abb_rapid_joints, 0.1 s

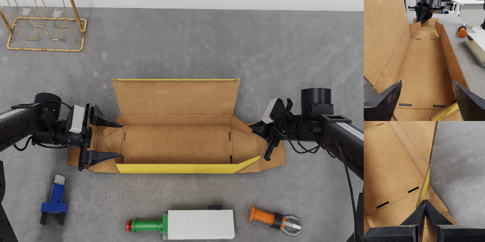R joints -1 104 59 -17 -41 -52, 389 -192 54, 32 66 -68, 89 -46 -3, 0. L joints 1 116 66 -39 71 91, 345 147 72, 2 -95 -32, -100 -2 -1, 74. Camera 1 -3 853, 45 -1 -89, 1 -100 1
T_ROB_R: MoveAbsJ [-0.7,103.6,58.7,-17.4,-41.2,-51.9], vmax, fine, tool0;
T_ROB_R: g_MoveTo 0.0;
T_ROB_L: MoveAbsJ [1.4,115.5,65.9,-39.2,71.2,90.6], vmax, fine, tool0;
T_ROB_L: g_MoveTo 74.1;

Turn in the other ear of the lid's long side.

T_ROB_R: MoveAbsJ [3.7,99.3,53.2,-11.8,-39.2,-46.4], vmax, fine, tool0;
T_ROB_L: MoveAbsJ [1.4,115.6,66.0,-39.2,69.8,91.8], vmax, fine, tool0;
T_ROB_L: g_MoveTo 75.1;
